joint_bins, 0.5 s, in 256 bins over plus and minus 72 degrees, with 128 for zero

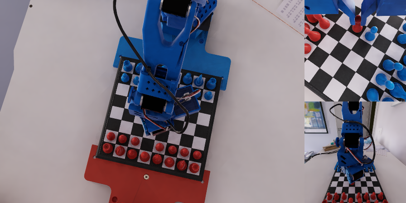R joints 4 23 21 45 37, 207 -8 27, 0 0 -100, -87 -49 0, 5. Camera 329 11 701, -23 -5 -97, -20 98 0

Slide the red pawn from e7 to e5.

128 128 127 128 129 2
